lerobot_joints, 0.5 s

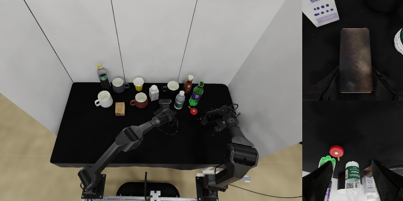R joints -9 96 -62 25 48 116, 359 -303 134, 30 27 -91, -63 77 2, 64. L joints -51 149 -128 34 55 -67, 449 -76 25, 53 3 -84, 4 -100 -1, 49. Camera -98 15 1064, 52 0 -85, 3 -100 2
{"right_j1.pos": -8.6, "right_j2.pos": 95.8, "right_j3.pos": -62.0, "right_j4.pos": 25.0, "right_j5.pos": 47.9, "right_j6.pos": 115.9, "right_grip.pos": 64, "left_j1.pos": -50.7, "left_j2.pos": 149.2, "left_j3.pos": -128.1, "left_j4.pos": 34.0, "left_j5.pos": 55.4, "left_j6.pos": -67.1, "left_grip.pos": 49}

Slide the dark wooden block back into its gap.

{"right_j1.pos": -8.6, "right_j2.pos": 95.8, "right_j3.pos": -62.0, "right_j4.pos": 25.0, "right_j5.pos": 47.9, "right_j6.pos": 115.9, "right_grip.pos": 64, "left_j1.pos": -50.5, "left_j2.pos": 149.1, "left_j3.pos": -127.9, "left_j4.pos": 34.3, "left_j5.pos": 55.8, "left_j6.pos": -67.2, "left_grip.pos": 46}
